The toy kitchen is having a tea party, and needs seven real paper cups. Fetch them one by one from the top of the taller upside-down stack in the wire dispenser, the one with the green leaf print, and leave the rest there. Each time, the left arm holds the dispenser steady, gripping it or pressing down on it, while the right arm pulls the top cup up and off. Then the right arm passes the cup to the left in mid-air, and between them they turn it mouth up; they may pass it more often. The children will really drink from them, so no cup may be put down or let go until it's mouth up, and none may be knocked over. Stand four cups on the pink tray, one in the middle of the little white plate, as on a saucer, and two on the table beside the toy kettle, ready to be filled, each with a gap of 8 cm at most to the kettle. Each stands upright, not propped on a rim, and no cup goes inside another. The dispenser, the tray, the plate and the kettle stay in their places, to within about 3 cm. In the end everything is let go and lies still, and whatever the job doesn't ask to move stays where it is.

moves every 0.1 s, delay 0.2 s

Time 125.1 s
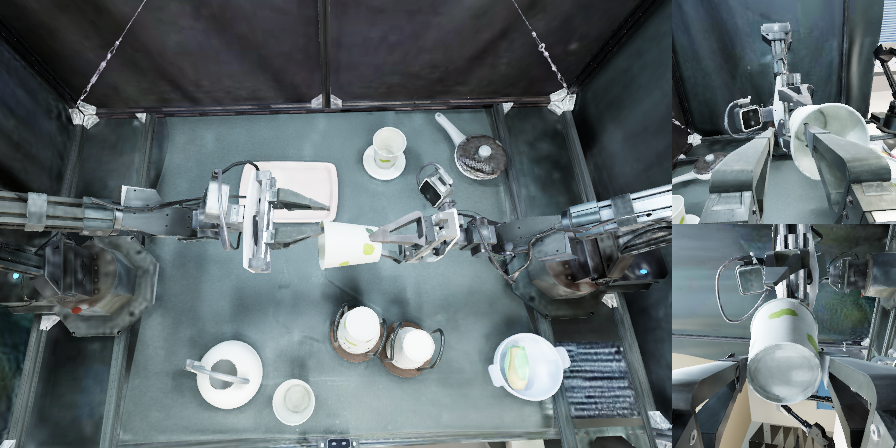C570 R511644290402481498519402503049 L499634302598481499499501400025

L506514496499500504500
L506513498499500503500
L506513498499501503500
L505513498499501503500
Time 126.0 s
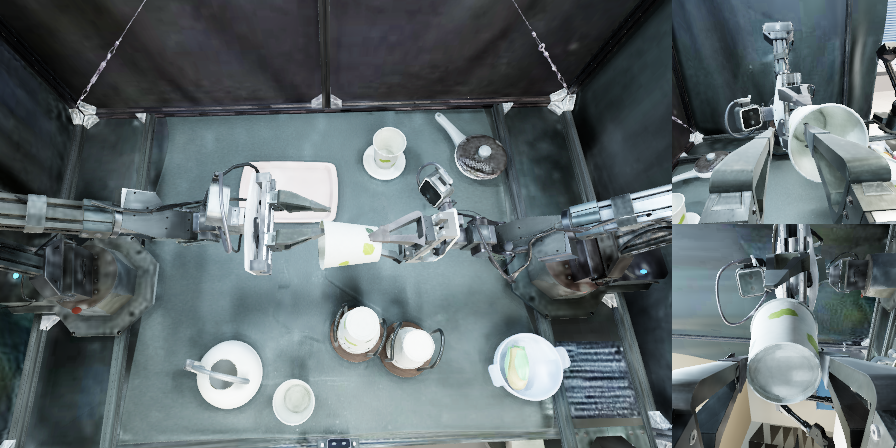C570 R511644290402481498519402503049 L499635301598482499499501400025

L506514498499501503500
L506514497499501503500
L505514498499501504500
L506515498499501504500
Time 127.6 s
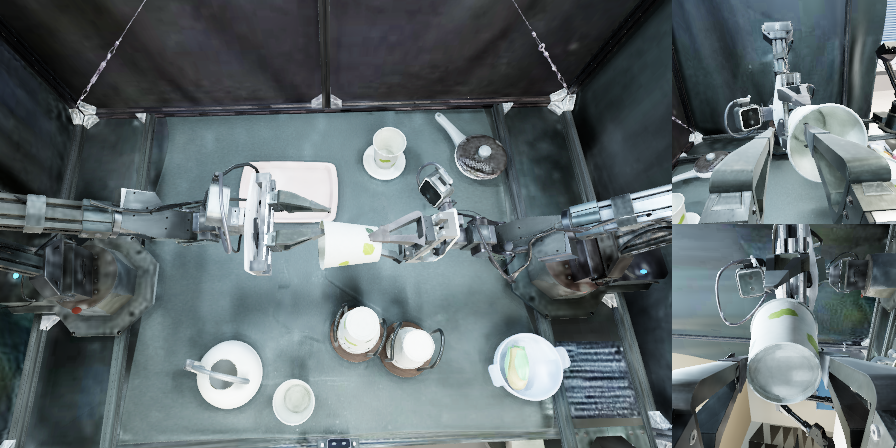C570 R511644290402481498519402503049 L499634301598481500500500400025

L506515498499501504474
L506514498499501504487
L506515500499500504500
R500500498 L506515500499500504500
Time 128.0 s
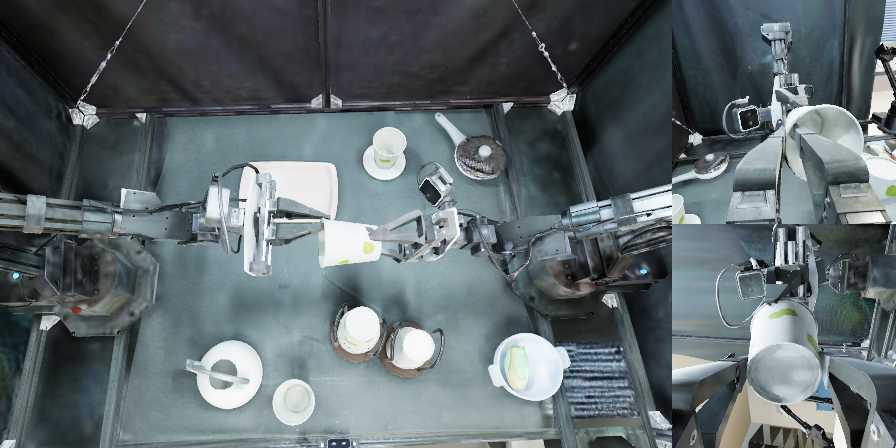C570 R511644290402481498519402503049 L499634300598481499499501400005

L506514500499500504500
L506514500499500504496
L506515500499500504496
L506514500499500503496
L506514500499500503496
L506515500498500504496
L506515500498500504496
L506515500498500503496
L506515500498500503496
L506515499498500504496
L506515500498500504496
L506515500498500504496
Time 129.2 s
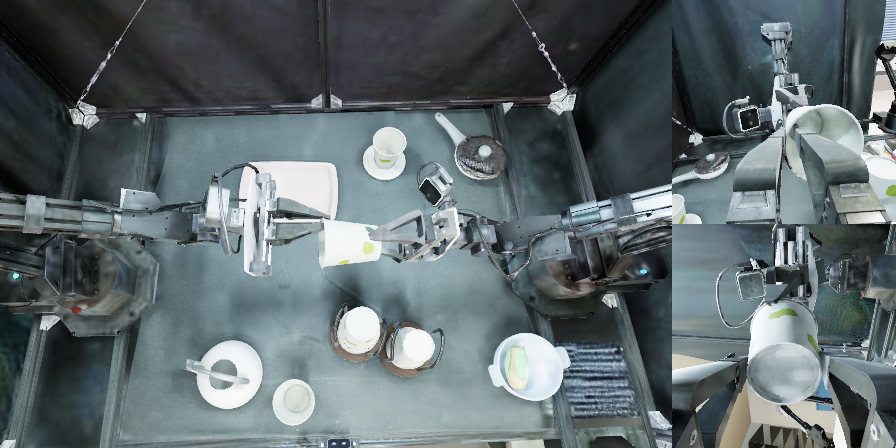C570 R511644290402481498519402503049 L499634300598481499499501400005

L506515500499500504496
L506515500498500504496
L506515500498500504496
L506515500498500504496
L506515499499501504496
L506515499499501504496
L506515500498500503496
L506514501498500503496
L506515501498500504496
L506515501498500504496
L506515501498500504496
L506515501498500504496
L506514501498500503496
L506515501498500504496
L506515501498500504522
L506515501498500504522
L506514501498500503516
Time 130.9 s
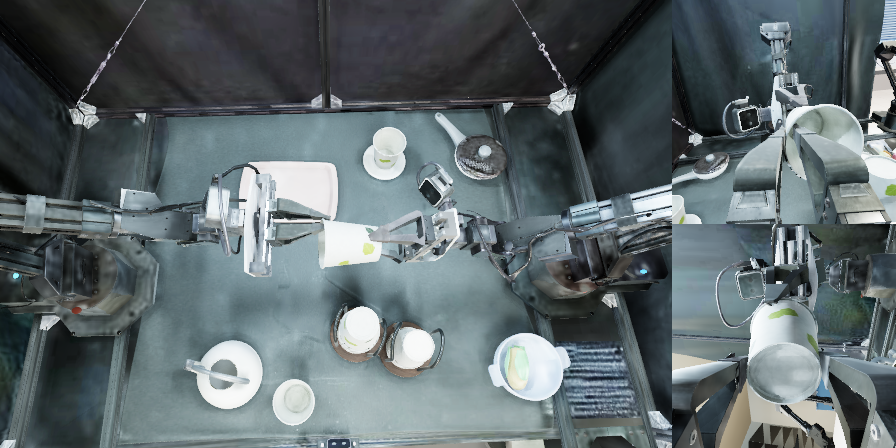C570 R511644290402481498518402503049 L499634300598481499499501400009

L506514501498500503500
L506515500498500504500
L506516500498500504500
L506516500499500504500
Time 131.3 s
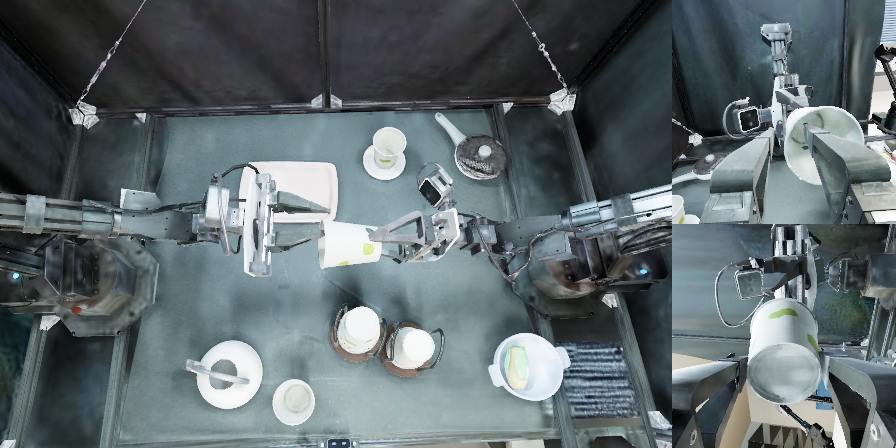C570 R511644290402482498518402503049 L499634300598481499499501400025

L508520499498501505500
L509524499498501506500
L510527499498500507500
L511527499498500507500
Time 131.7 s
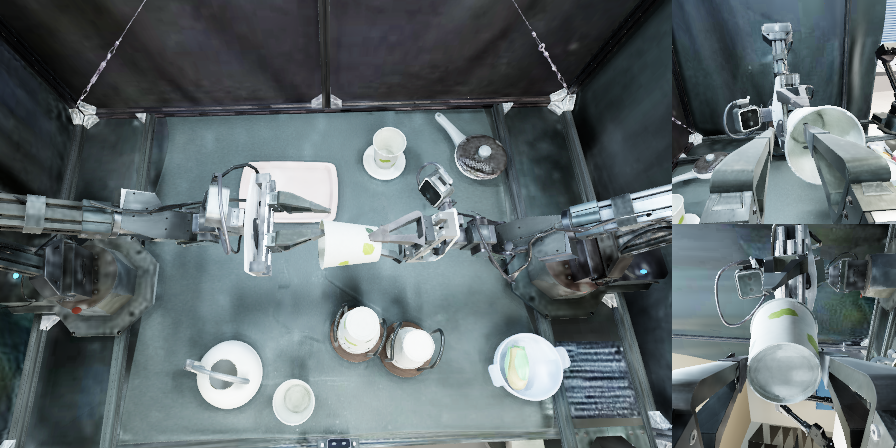C570 R511644290402482498518402503049 L499635300598482499499500400025

L510523499498500506500
L509520498498501505500
L508518498499501504500
L507518498499501504500
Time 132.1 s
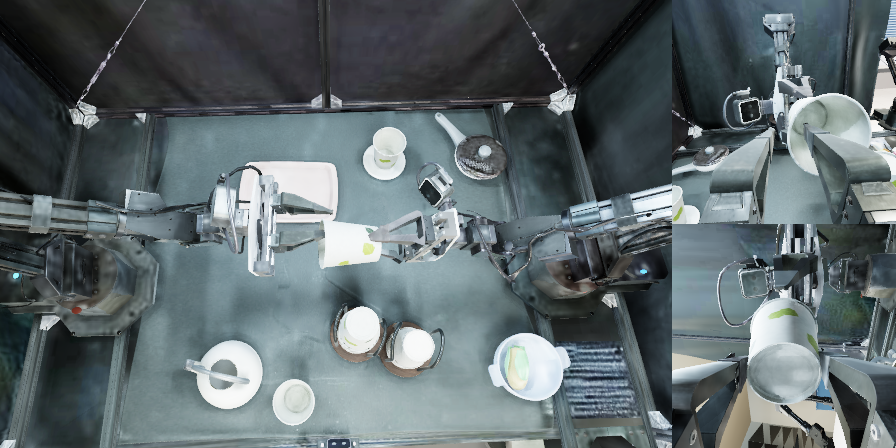C570 R511644290402481498518402503049 L500637301599484500500499400025

L507516498499501504500
L507516498499501504500
L507516498499500504500
L507516498499501504500
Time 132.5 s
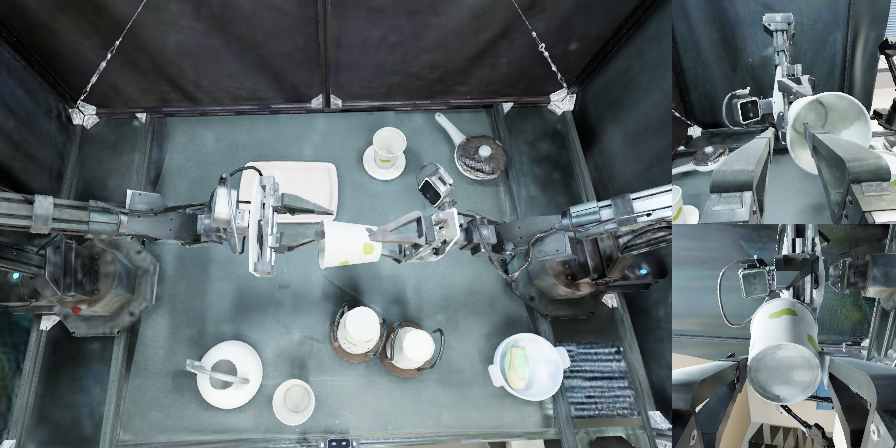C570 R511644290402481498519402503049 L500638301599484500500499400025

L507516498499501504500
L507516498499501504500
L507516498499501504500
L507516498499501504500
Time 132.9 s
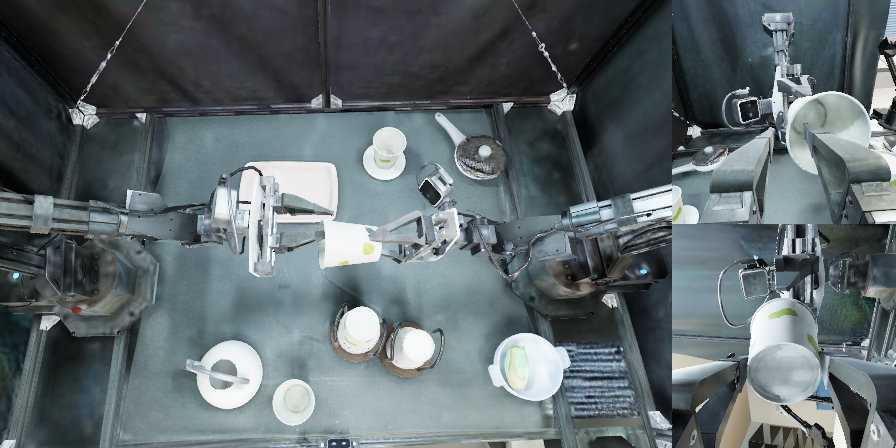C570 R511644290402481498519402503049 L500638301599484500500499400025

L507516498499501504500
L507516498499500504500
L507516498498500504500
L507516498499501504500
L507516498499501504500
L507516498499501504500
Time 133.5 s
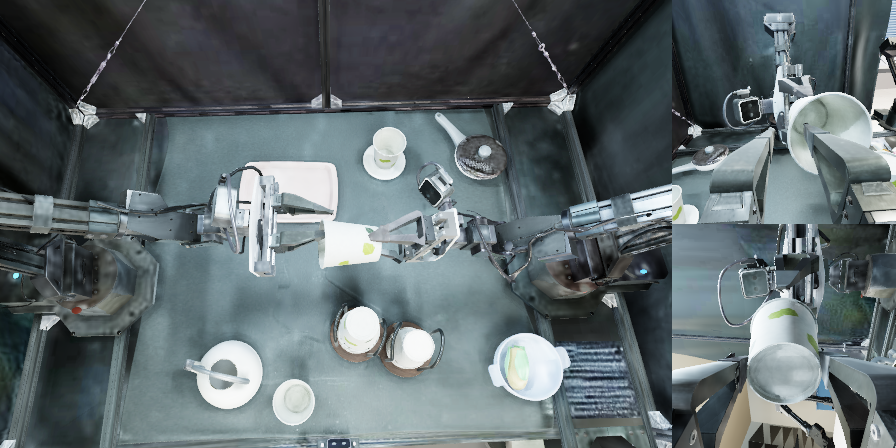C570 R511644290402481498519402503049 L500638301599484500500499400025

L507516498499501504500
L507516498499501504500
L507516498499500504500
L507516499499500504500
L507516498499501504500
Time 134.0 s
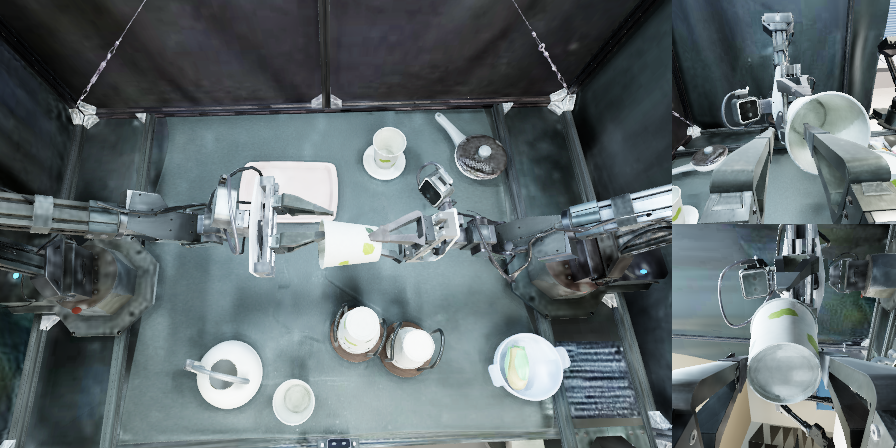C570 R511644290402481498519402503049 L500638301599484500500499400025

L507516498499501504500
L507516498499501504500
L507516498499501504500
L507516498499501504500
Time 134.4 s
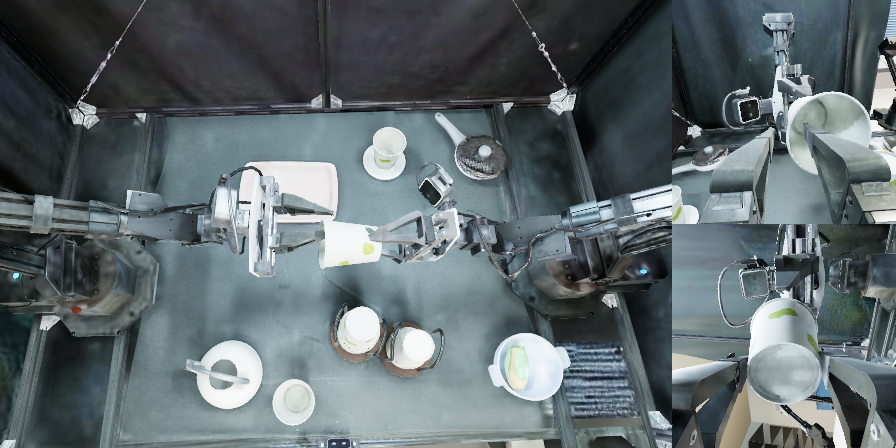C570 R511644290402481498519402503049 L500638301599484500500499400025

L507516498499501504475
L507516498499500504475
L507516498499500504487
L507516499499500504500
L507516499498501504500
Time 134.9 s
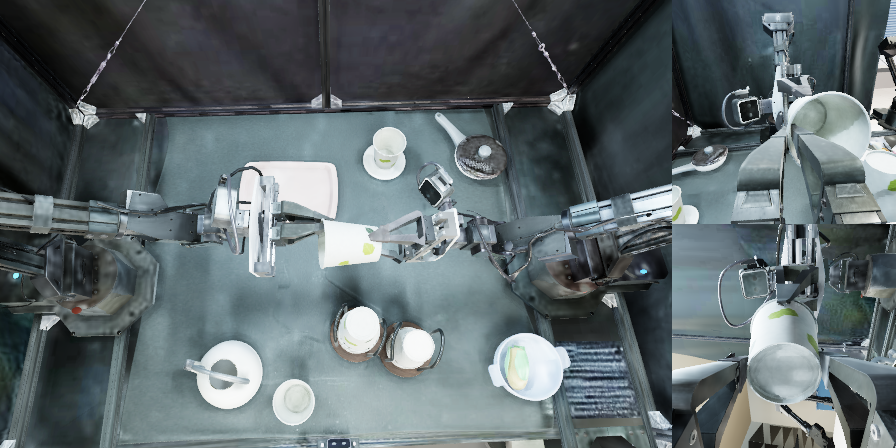C570 R511644290402481498519402503049 L500638301599484500500499400001

L507516498499501504500
L507516499499501504499
L507516498499501504499
L507517498499501504499
L507516498499501504499
L507517498499501504499
L507516499498501504499
L507516499498501504499
L507517498499501504499
L507517499499500504499
L507516499499500504499
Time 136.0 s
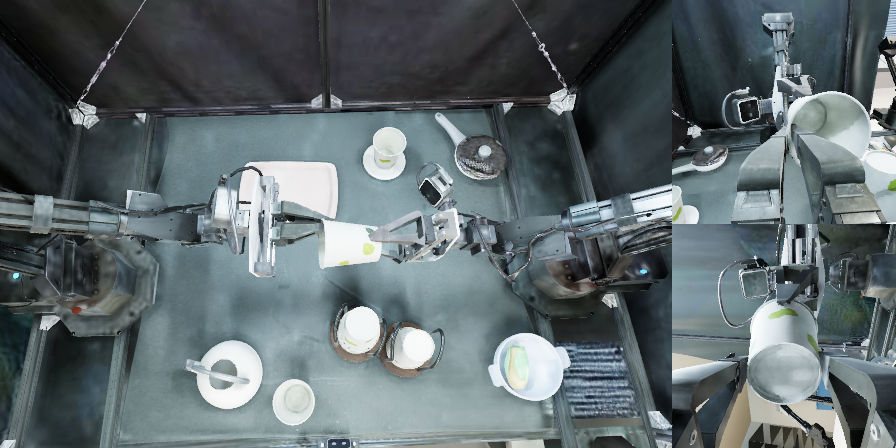C570 R511644290402481498519402503049 L500638301599484500500499400001

L507516498498501504499
L507516498499501504499
L507516499499500504499
L507516499499500504499
L507516498499501504499
R500500500501500500514 L507516498499501504499
R500500500501500500513 L507516498499501504499
R500500500500500500509 L507516499498501504499
L507516498498501504499
L507517499499500504499
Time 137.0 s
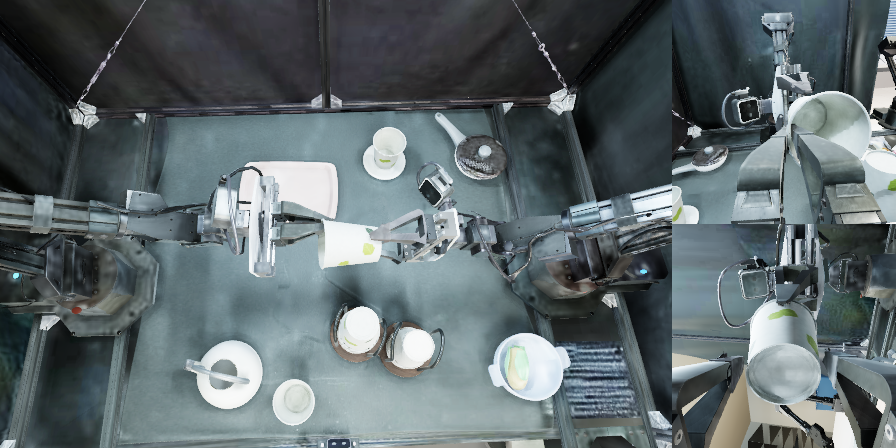C570 R511644290402482498518402503061 L500638300599484500499499400001

L507516498499500504499
L507517499499500504499
R508502500 L507516498499501504499
R516503500 L507516498499501504499
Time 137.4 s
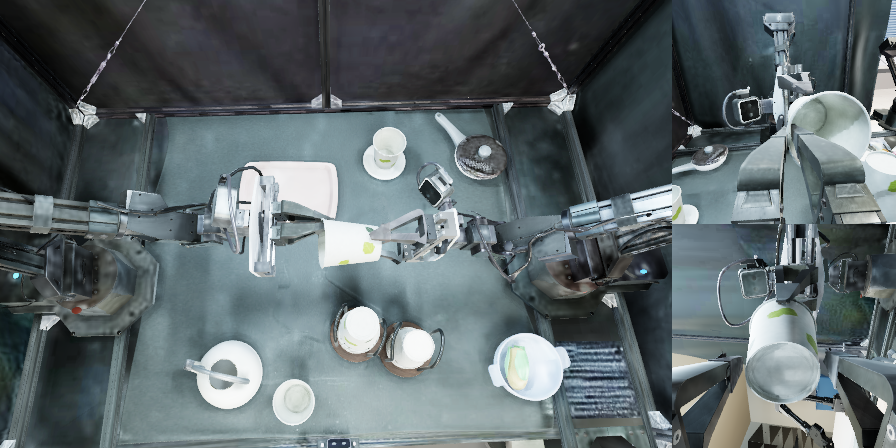C570 R511644290402482498518402503061 L500638301599484500500498400001

R524506499500500495500 L501518501500499507499
R527507498500499491500 L495518505500497511499
R518511495499499481500 L489524517500492519499
R507513494499498474500 L487531528500488525499
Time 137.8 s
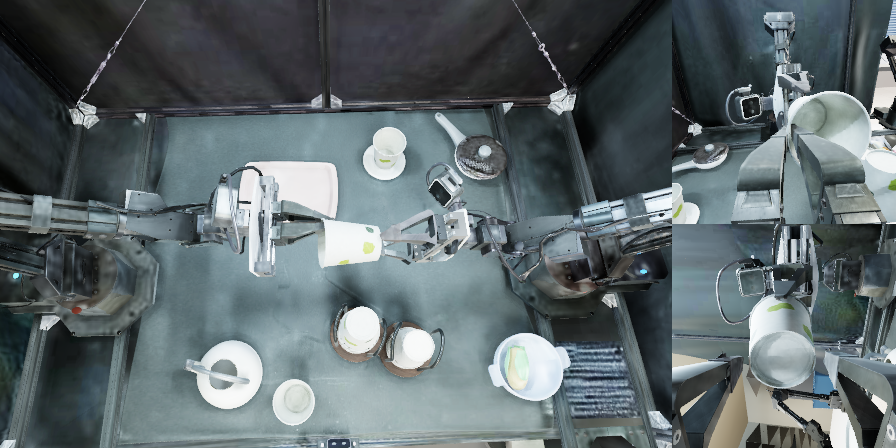C570 R517645290401487498513401503061 L499638301599487502501499400001

R497513492499498468500 L488544547498483535499
R492511490499497466500 L489551559496479541499
R489509488499497464500 L492553568493478544499
R488509489500498462500 L494552568489479545499
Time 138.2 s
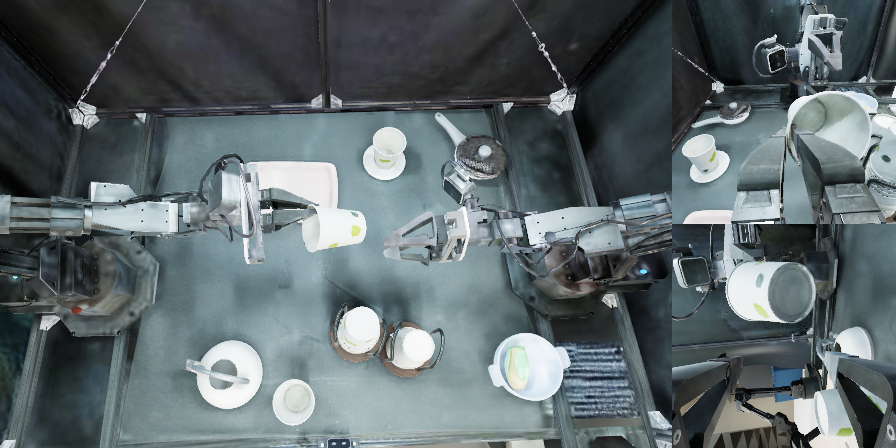C570 R519652288404529496471404503061 L493648317594527522523501403001

R486510487500497459500 L495555569485480545499
R485511487500497457500 L494557569482481544499
R486512486500497456500 L494559565479484541499
R487511485501497456500 L494560562477486538499
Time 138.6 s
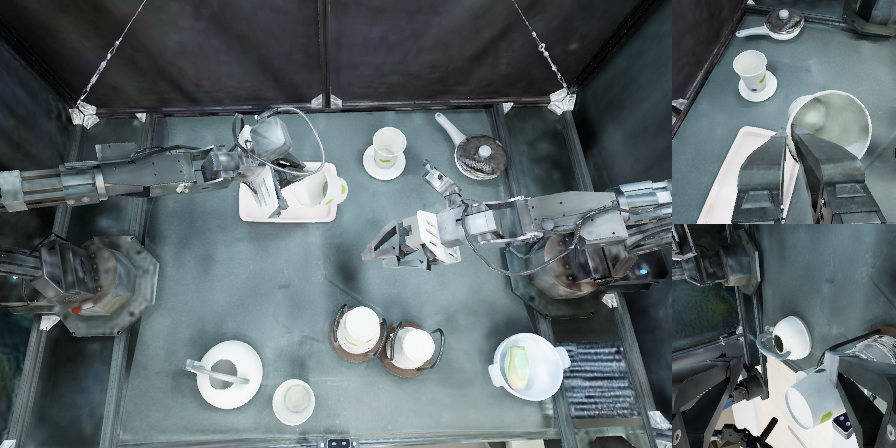C570 R515656285426567495433426501061 L490661338566568532543501410001

R489510484502497459500 L494560551479489530499
R491508483502497462500 L495560541482491524499
R495507481502497469500 L498556524488495515499
R499507479502497473500 L500552511493498509499
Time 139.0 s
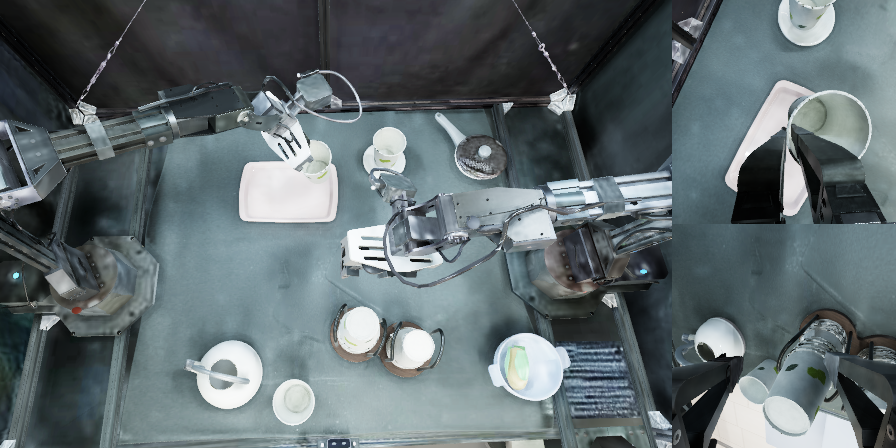C570 R512661280470595496405470495061 L487678357533592520556498417001

R501504481502497482500 L501541503497500504499
R502501484501497487500 L501533500498501502499
R501497491500499494500 L499525499498500503499
R501494496 L498521499497500503499
